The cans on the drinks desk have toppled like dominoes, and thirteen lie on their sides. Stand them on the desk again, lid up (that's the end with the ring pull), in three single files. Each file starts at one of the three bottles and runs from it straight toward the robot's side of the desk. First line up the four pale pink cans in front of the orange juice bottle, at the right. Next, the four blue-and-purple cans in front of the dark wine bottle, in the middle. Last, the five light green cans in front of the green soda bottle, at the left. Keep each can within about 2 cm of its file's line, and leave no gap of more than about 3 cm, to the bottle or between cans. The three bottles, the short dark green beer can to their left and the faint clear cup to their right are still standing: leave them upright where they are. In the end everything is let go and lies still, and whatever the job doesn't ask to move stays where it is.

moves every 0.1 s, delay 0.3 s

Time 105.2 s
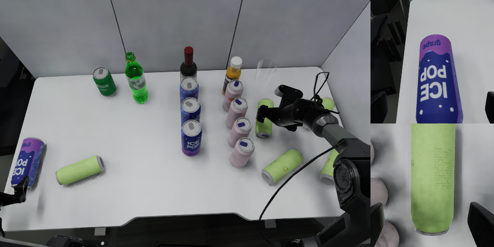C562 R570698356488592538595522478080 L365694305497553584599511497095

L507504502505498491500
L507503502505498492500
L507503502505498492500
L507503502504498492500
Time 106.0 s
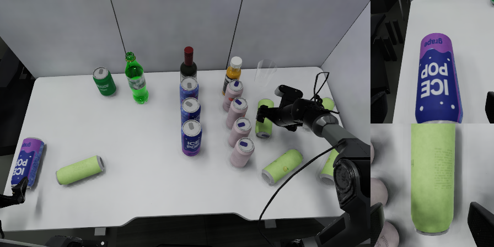C562 R570698356488592538595522478080 L364695304499551586600504499095

hold
hold
hold
hold
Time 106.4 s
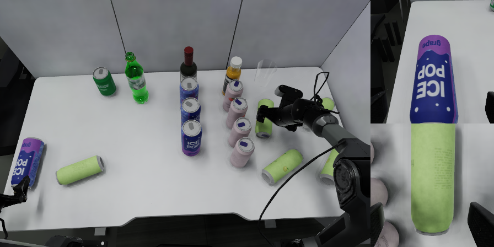C562 R570698356488592538595522478080 L365695305499550587600501501095

L500511505
L500522511499501500500
L500530515
L499533517
L498530515
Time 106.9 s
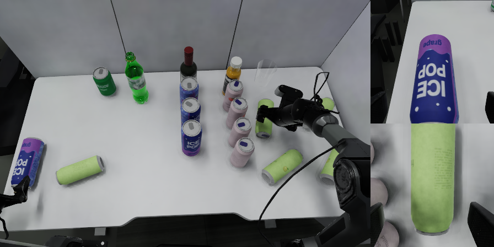C562 R570698356488592538595522478080 L365696305499549587600500501095

L497525513498501502500
L496518510498501503500
L495514509498501503500
L496511507498501503500
